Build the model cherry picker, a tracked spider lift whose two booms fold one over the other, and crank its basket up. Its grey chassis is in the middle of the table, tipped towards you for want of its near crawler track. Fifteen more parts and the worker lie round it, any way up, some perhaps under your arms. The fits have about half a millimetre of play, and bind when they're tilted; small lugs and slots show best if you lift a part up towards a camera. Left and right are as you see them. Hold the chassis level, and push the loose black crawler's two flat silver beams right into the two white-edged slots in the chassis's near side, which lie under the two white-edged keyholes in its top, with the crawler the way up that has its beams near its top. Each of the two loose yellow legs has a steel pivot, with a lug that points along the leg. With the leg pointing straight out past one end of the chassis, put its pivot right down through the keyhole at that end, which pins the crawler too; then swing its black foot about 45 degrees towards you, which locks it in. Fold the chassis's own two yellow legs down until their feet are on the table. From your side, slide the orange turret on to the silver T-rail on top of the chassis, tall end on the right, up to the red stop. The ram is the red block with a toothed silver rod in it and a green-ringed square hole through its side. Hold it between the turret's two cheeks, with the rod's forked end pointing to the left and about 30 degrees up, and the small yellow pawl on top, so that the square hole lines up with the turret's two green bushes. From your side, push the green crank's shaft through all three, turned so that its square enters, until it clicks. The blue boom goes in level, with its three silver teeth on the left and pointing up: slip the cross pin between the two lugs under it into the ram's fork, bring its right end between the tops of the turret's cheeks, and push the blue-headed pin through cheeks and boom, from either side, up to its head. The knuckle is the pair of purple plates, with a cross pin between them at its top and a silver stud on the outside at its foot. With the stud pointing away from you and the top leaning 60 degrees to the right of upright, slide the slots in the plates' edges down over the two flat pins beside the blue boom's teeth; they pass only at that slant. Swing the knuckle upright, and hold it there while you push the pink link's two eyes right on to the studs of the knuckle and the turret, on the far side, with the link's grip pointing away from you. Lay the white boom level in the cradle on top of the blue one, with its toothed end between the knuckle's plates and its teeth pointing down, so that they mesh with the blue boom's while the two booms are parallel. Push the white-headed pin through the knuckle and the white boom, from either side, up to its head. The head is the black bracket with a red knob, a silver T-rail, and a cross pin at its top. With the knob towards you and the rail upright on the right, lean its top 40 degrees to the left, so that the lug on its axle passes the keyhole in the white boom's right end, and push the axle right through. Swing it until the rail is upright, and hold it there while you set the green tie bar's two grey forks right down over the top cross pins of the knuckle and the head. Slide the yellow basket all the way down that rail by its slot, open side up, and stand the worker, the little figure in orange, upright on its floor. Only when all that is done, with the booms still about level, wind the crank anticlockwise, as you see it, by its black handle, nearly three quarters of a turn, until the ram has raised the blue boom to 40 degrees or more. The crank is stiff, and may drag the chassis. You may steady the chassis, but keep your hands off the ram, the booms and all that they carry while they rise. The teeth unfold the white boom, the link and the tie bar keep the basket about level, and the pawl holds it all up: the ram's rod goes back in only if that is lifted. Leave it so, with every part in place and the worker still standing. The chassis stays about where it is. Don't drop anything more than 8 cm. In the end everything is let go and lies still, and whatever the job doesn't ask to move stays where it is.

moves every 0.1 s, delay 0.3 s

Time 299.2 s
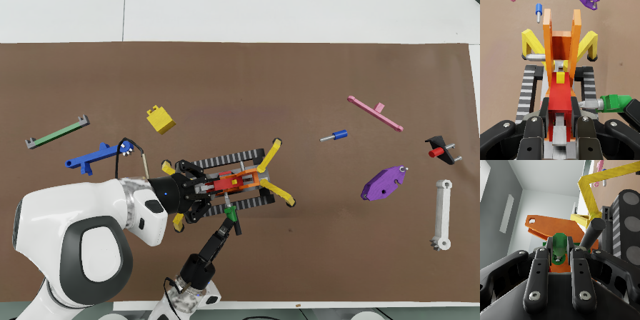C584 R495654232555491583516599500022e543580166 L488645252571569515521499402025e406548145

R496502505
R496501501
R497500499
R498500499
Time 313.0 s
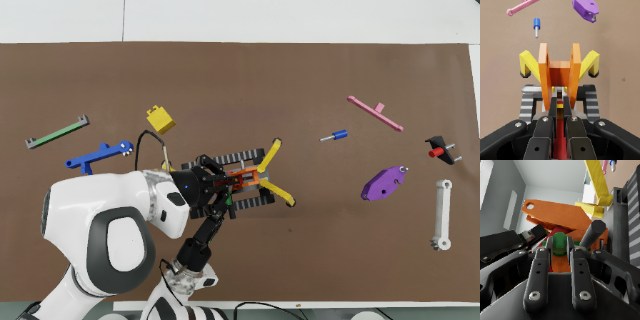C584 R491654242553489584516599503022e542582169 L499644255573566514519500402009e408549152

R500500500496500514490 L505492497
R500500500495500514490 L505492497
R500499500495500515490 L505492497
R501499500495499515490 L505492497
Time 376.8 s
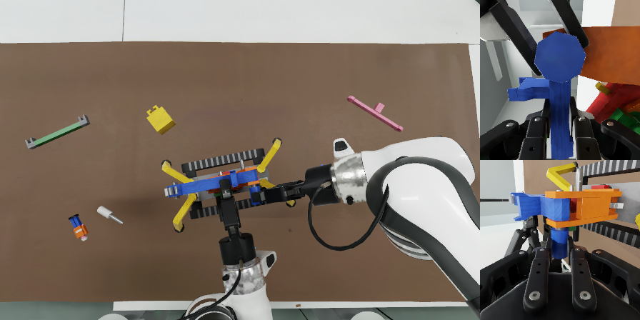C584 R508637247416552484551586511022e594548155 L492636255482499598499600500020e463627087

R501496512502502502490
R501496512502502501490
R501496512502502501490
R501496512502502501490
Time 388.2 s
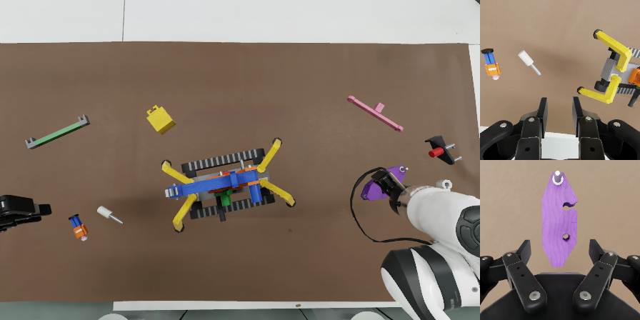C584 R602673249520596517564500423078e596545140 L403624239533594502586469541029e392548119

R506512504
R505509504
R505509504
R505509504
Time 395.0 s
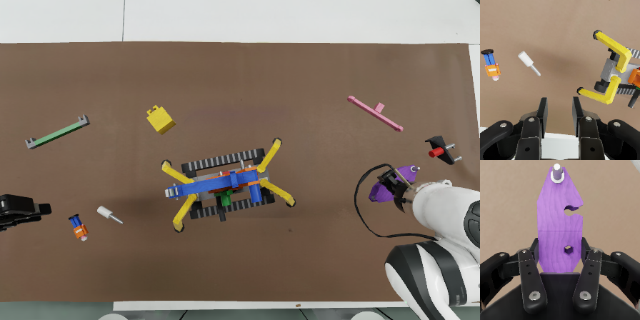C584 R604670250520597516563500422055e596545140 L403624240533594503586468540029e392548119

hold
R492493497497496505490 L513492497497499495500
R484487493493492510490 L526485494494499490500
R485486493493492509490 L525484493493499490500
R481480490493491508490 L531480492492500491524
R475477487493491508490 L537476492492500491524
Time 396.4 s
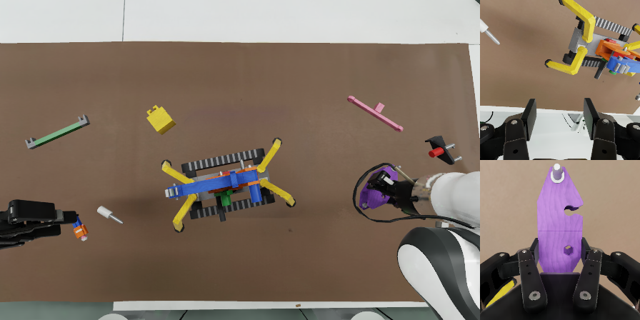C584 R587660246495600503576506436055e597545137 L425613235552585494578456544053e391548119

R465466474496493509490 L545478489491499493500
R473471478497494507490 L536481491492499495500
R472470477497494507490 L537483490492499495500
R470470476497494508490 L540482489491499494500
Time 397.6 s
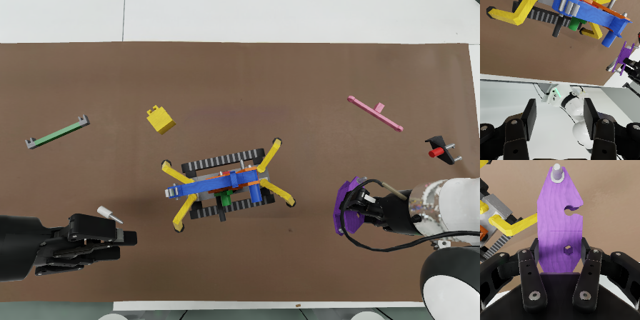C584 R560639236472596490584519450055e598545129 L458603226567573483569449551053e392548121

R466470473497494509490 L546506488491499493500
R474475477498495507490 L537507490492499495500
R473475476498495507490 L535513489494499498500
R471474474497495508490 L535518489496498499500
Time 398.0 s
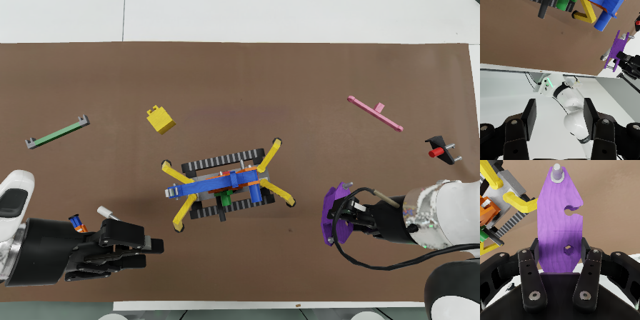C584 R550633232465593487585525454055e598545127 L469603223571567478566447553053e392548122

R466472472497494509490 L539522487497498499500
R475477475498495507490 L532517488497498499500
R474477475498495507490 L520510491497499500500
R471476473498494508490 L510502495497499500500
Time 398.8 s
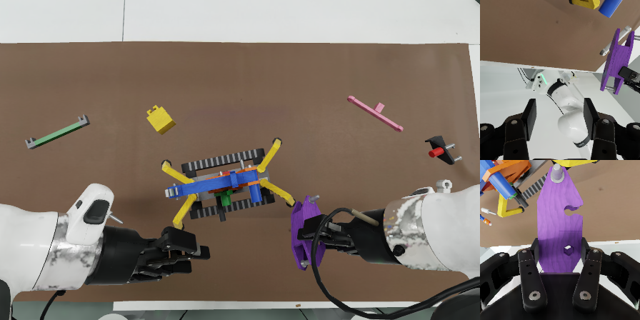C584 R530621225452585479584539462055e599545127 L483612219572565476565448555053e394547124

R464478470498493511490 L505496498
R473483474498494508490 L504497499
R471485473498494509490 L502498500
R468487473498493511490 L501498501
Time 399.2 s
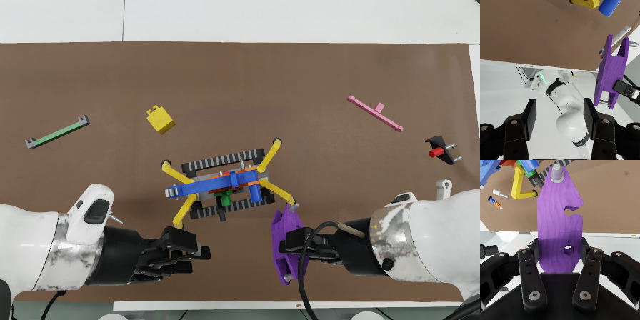C584 R521616221444579476582547466055e600545127 L483612219572565476565448556053e394547124

R466488472498493512490 L500498501
R473493476498494509490 L500498501
R477500478498496507490
R480506481498497505490
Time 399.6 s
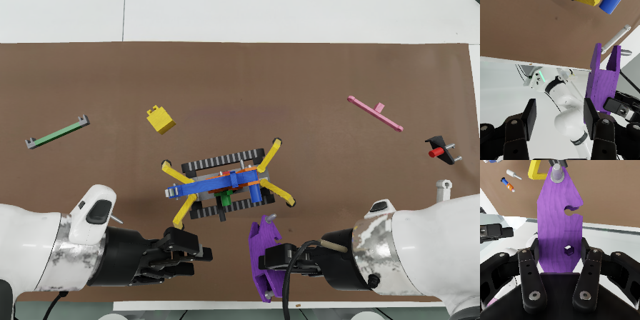C584 R510611216437573472578556471055e600545127 L484612218573564475564449557053e393547125

R481509482498497505490
R483510484498498504490
R485509485498498503490
R488508486498499502490
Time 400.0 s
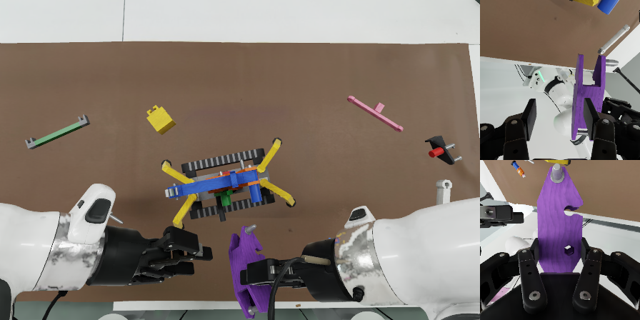C584 R504610212433568469575561474055e600545127 L484611219573564476564449557053e393547125

R489507487499499502490
R490506487
R491506487499499502490
R491506487
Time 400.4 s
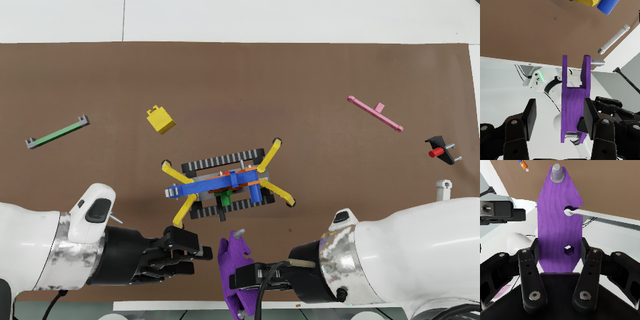C584 R500611210432565467573564475055e599545128 L484611219573564476564449557053e393547125

R494506488
R496506490
R498505490
R499504491
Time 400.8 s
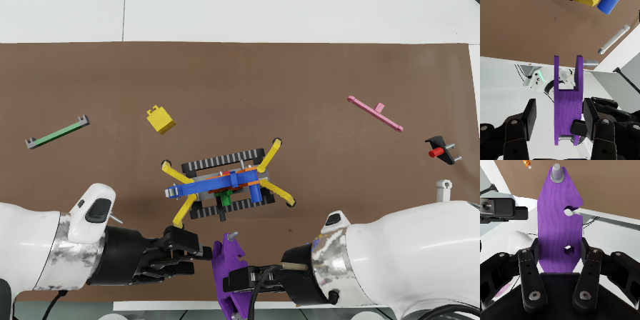C584 R497612209431564467572565475055e599545128 L484611219573564475564449557053e393547125

R499504491
R499504491
R499504492
R500502494
R501500496
R502498498
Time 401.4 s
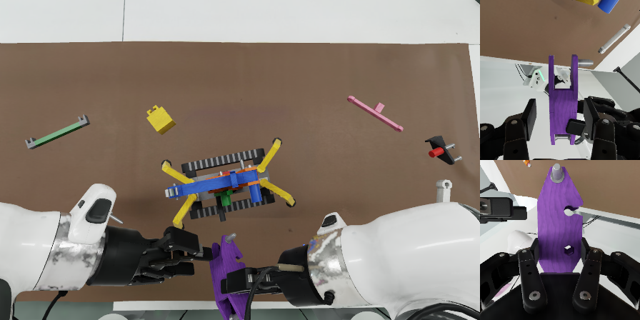C584 R497613208431564466572565475055e599545129 L484611219573564475564449557053e393547125

R502498498
R502498498
R502498498
R502498498
R502498499
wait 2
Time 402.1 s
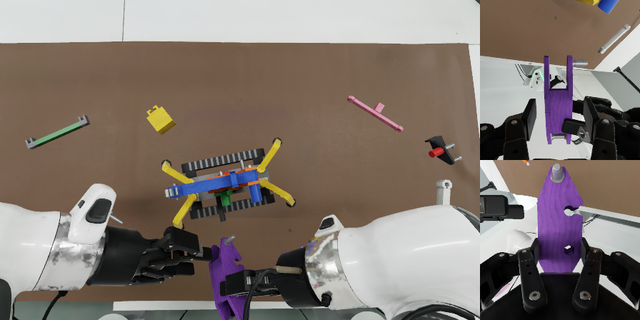C584 R496613207431564466572565475055e599545128 L484611219573564475564449557053e393547125

hold
hold
hold
L503504498
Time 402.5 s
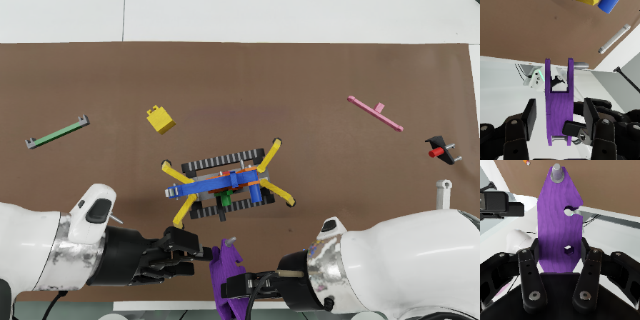C584 R497613206431564466572565475055e599545127 L484611219573564475564449557053e393547125

L506506496500499500500
L510509495
L513512494
L514514495
L516514496
L516514497500497499500
L515513498500497498500
L513511498501497498500
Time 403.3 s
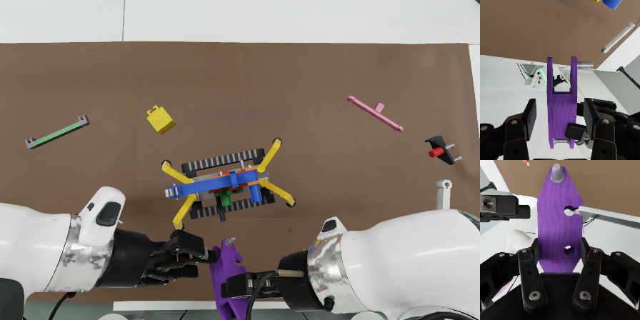C584 R497613206431564466572565475055e599545127 L486613217572564474566450556053e394547125

L512511499501497499500
L512511498501498499500
L512511498
L511509499501498498500
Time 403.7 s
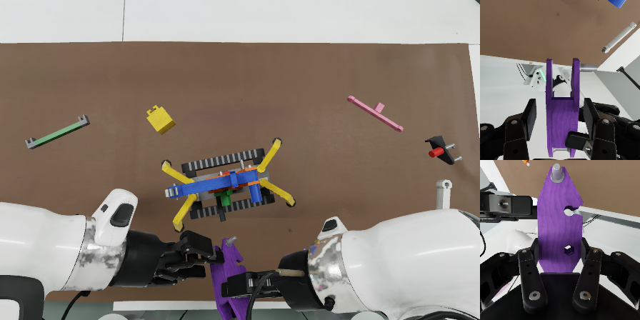C584 R497613207431564466572565475055e599545127 L489616216572564474565450557053e394547126

L509507500502497498500
L507506501502497499500
L505505500502498499500
L505505500502498499500
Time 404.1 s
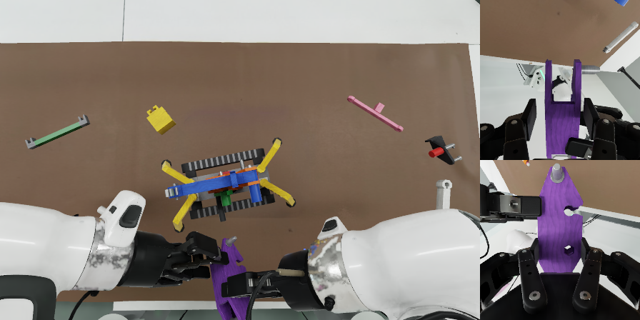C584 R497613207431564466572565475055e599545127 L491617215572564473565450557053e395547127

L504505500502498499500
L504504499
L502503499
hold
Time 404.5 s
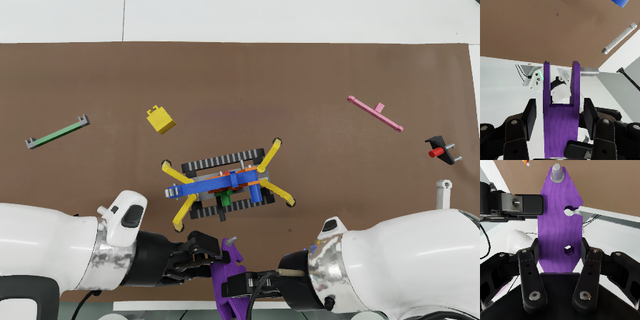C584 R497613207431564466572565475055e599545127 L491618216572564474565450558053e395547127

hold
L498498499
L498498499
L498498499
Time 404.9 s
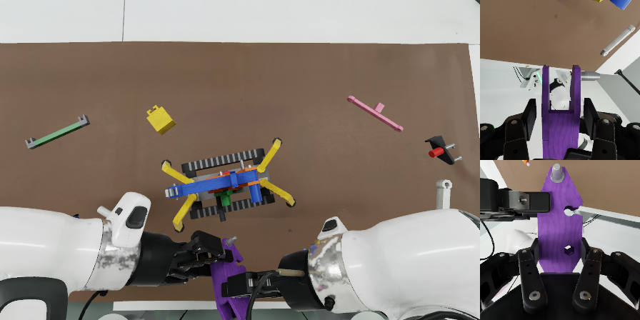C584 R497613207431564466572565475055e599545127 L492619216573564475564449558053e395547127

L498498499
L498498499
L499499499
hold
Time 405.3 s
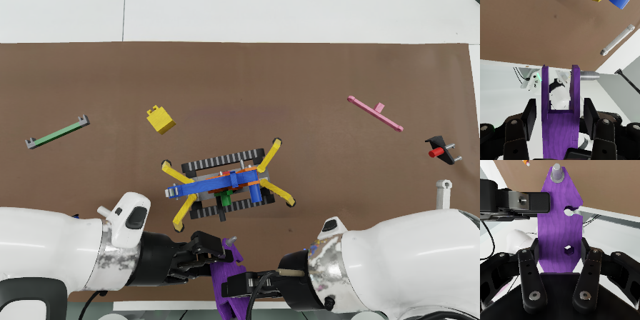C584 R497613207431564466572565475055e599545127 L492619216573564476564449557053e395547127

hold
hold
L500500501499500500460
L500500501499500500460
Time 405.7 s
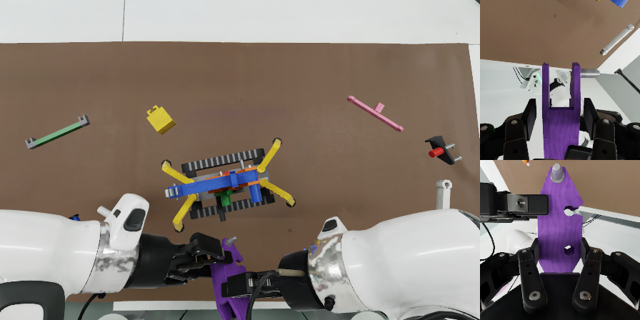C584 R497613207431564466572565475055e599545127 L492618215573564476564449557053e395547126

L500500501499500500460
L499501501499500500463
L499501501499500500463
L499501501499500500463
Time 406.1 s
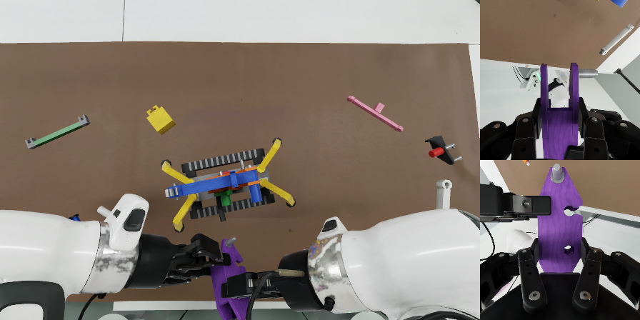C584 R497613206431564466572565475055e599545127 L492618215573564476564449557037e394547126

hold
hold
hold
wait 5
R500500500500500500515
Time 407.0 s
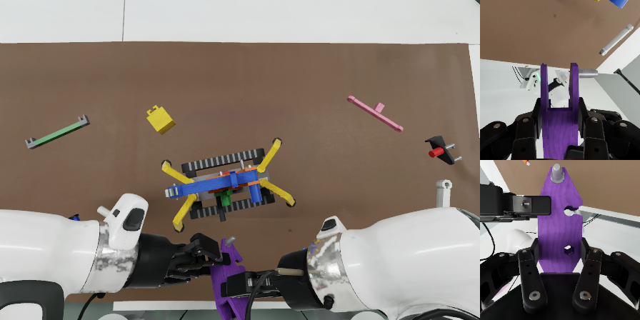C584 R497613207431564466572565475055e599545128 L492618215573564476563449558037e394547126

R500500500500500500515
R500500500500500500515
R500500500500500500511
L501499499
R500502498 L502498499
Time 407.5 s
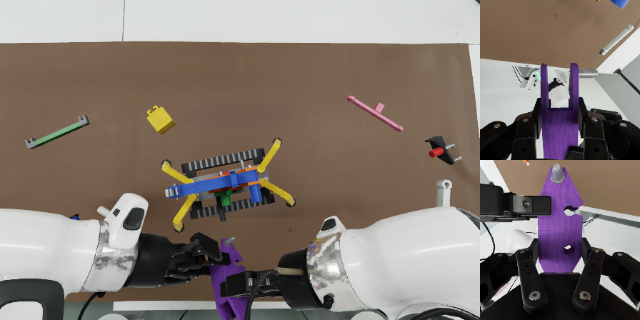C584 R497613207431564466572565475070e599545128 L492619216573563475563449558037e395547126

R500502498 L502497499
R500502498 L502497499
R500502498 L502497499
R500502498 L502497499
R500502498 L502498499
R507496502 L502498499
R514489505
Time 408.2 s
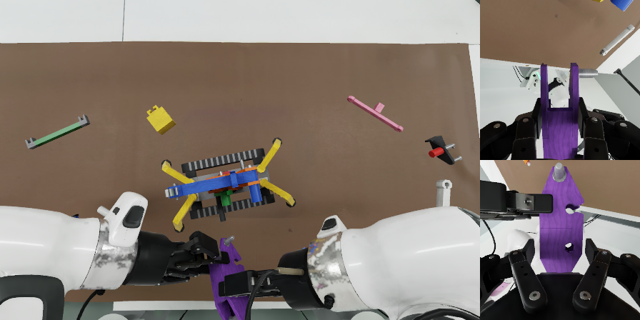C584 R497613207431564466572565475069e599545128 L492619216573563475563449558037e395547127

R524480511
R532472517502500500500
R530475515
R534482518507502495500
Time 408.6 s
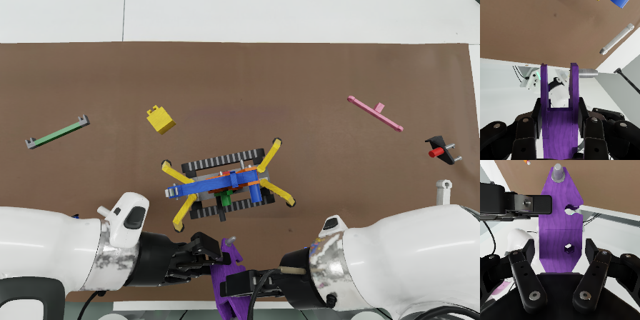C584 R498611208430562465571565474069e600545128 L492618216573563475564449558037e395547127

R538489521510504492500
R541492523512506490500
R544495526512508489500 L496500502499495503490
R544499529511509488500 L493499504498491505490
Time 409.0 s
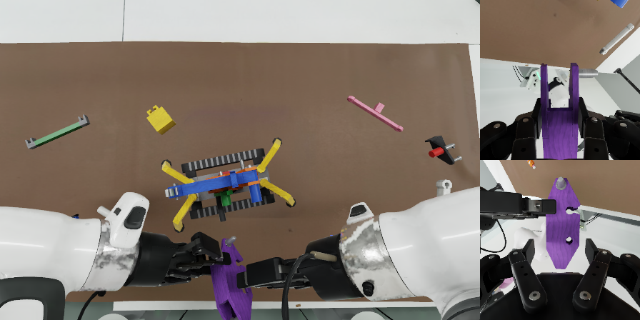C584 R506606214430563468571565474069e600545128 L492618216573563475564449558037e395547126

R544503531510509488500 L489498506496487507490
R534503524508507490500 L489499505498488507490
R533504526506507491473 L485499506498487508490
R535506528506507491473 L481500508497486508490
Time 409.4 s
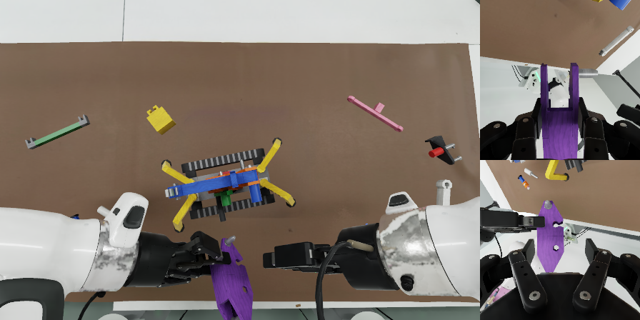C584 R517606222434572478575561473069e601545125 L492618216573564477562452562037e395547126

R539508533506508490473 L478501510497484509490
R532506527505506491488 L480502508498486508490
R531507529504506491500 L478502509498486508490
R532510532503506491500 L476501511497485508490
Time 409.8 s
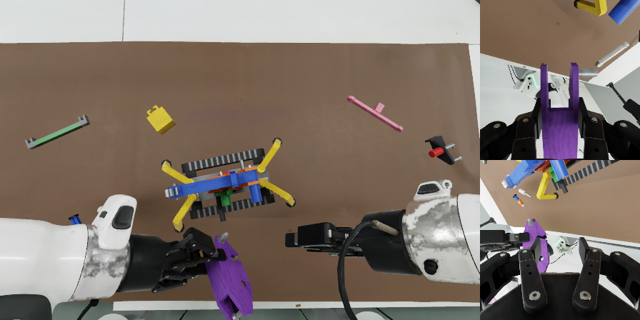C584 R526608230438577486577557470042e601546125 L489616218571568482557458570037e394548123

R535512538502507490500 L473500513497483508490
R529510533502506492500 L477501511498486506490
R530511534502506492500 L476501512498485506490
R531512536502506492500 L474501513498484507490
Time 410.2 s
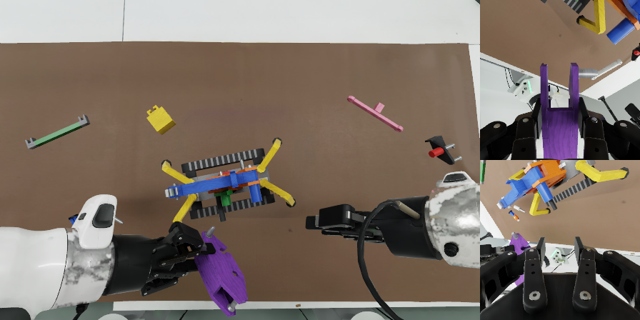C584 R535610236442581491578553466042e600545127 L484614221569572488551464578037e394548119

R535514538501506491500 L470501515497482508490
R529511532501504492500 L475501511498485506490
R530511533501504492500 L474500512499485506490
R531512536501505491500 L473501514498484506490
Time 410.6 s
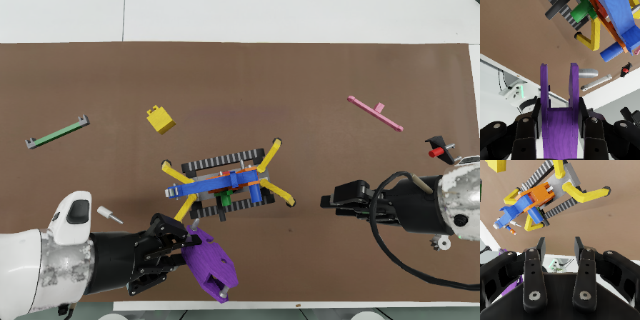C584 R543614245445584495578549461042e600545131 L478613225566575494542469586037e394549117

R535514539501506491500 L470501516498482507490
R529511533501504492500 L475502513499486506490
R530513533501504492500 L475502513499485505490
R532514535501504491500 L475501514499484505490
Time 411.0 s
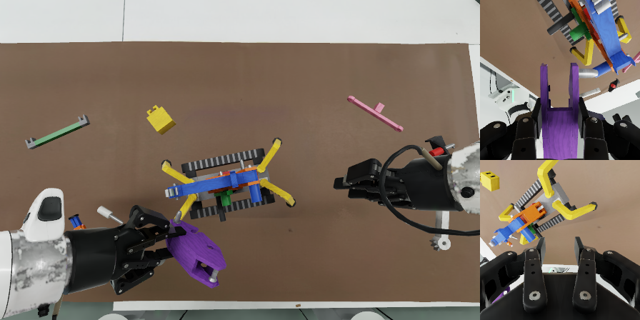C584 R551618253450586497579544457042e599545137 L472612229563577501531474591037e395549114

R535515538501504491500 L472502516498482506490
R529512532501503492500 L476502513499485505490
R530513534501503492500 L477503512499485505490
R531514535501504491500 L477504513499484505490
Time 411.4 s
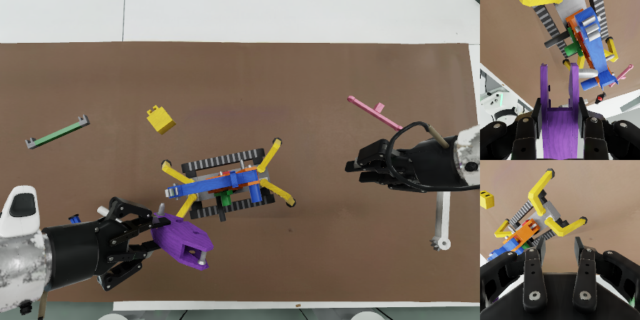C584 R559623260454589498579540453042e599546144 L466611233560580507520477595037e396550112

R535516539501504490500 L476505515499482505490
R529512532501503492500 L479505512499485504490
R529514534501502492500 L481506511499484504490
R531515535501503491500 L481508510499483504490
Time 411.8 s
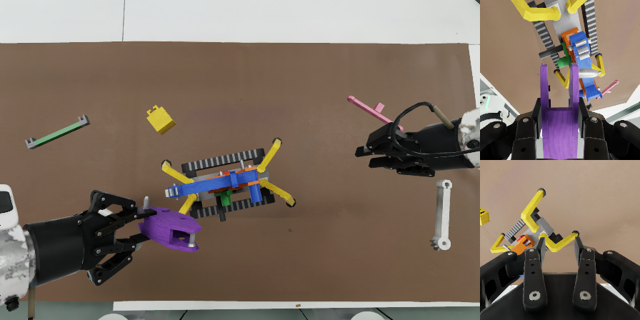C584 R567627268459591499579535449042e600547151 L461610237557581513507480598037e398550111

R534517538502503490500 L481509511499481504490
R528514532502502492500 L483509508500485504490
R529515533501502492500 L485511507500484504490
R531516535501502491500 L487513507500483504490
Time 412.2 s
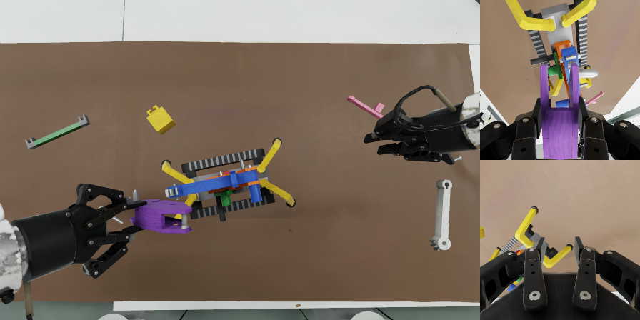C584 R574632276464593500579531447042e600548158 L457611241553583518494482598037e400550110

R535518538501502490500 L488515508500481504490
R529515533502501491500 L489514506501485503490
R529517534502501491500 L493517504501489503490
R530518535502501490500 L496520503501493503490
